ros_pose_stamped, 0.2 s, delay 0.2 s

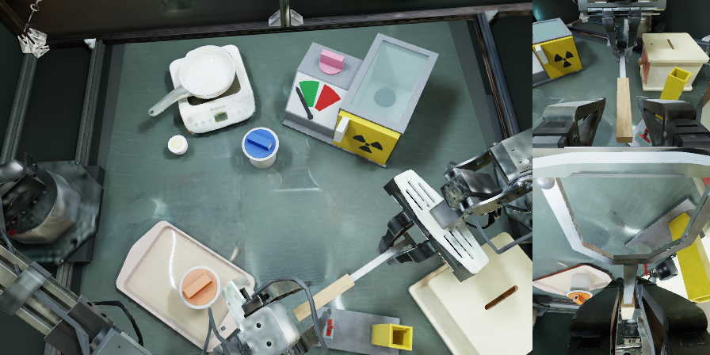R -122 -133 142, -25 43 -87, -87 -50 1, 10. L -184 -21 160, 45 -78 -43, -87 -50 -2, 37. Camera -222 9 732, 36 5 -93, -3 -100 -7
right_pose: {position: {x: -0.1223, y: -0.1334, z: 0.1421}, orientation: {x: -0.836, y: 0.484, z: 0.225, w: 0.127}}
right_gripper: {position: 0.0098}
left_pose: {position: {x: -0.1842, y: -0.0212, z: 0.1599}, orientation: {x: 0.731, y: -0.428, z: 0.464, w: 0.260}}
left_gripper: {position: 0.0369}

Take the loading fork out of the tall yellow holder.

right_pose: {position: {x: -0.1223, y: -0.1334, z: 0.1422}, orientation: {x: -0.837, y: 0.483, z: 0.225, w: 0.126}}
right_gripper: {position: 0.0000}
left_pose: {position: {x: -0.1785, y: -0.0364, z: 0.1504}, orientation: {x: 0.729, y: -0.429, z: 0.464, w: 0.261}}
left_gripper: {position: 0.0366}
